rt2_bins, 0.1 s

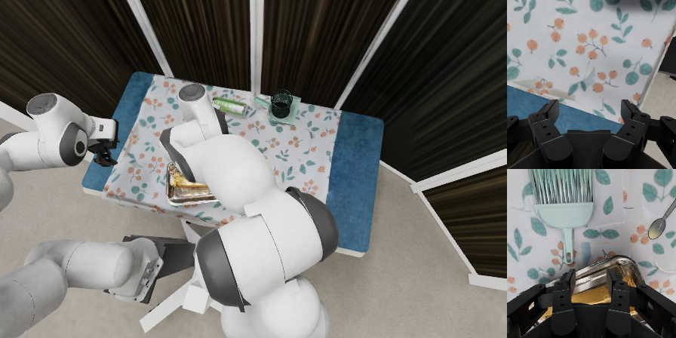R 440 86 141, -11 1 -99, -9 -100 0, 40. L 342 405 171, 0 0 -100, -95 -30 0, 76. Camera 151 -162 1025, 28 7 -96, 24 -97 0

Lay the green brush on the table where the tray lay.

1 128 128 128 128 128 128 136 128 128 128 128 128 128 27
